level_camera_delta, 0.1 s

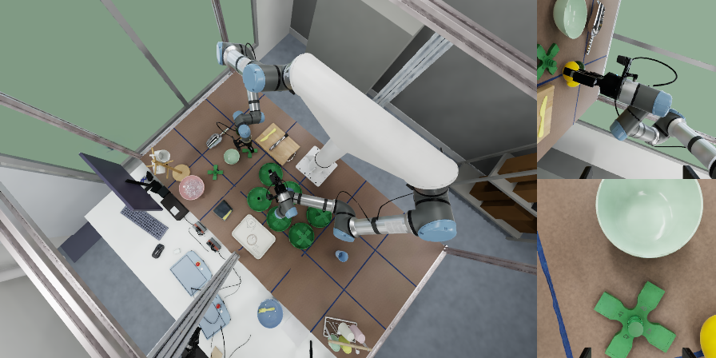R -160 1402 516, -1 100 0, -50 0 86, 88. L 23 1151 259, -40 9 91, -35 -94 -6, 88. Camera 1503, 0 98 17, 100 0 0

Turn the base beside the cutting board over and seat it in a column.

R499504501500501500499 L500500500500500500499
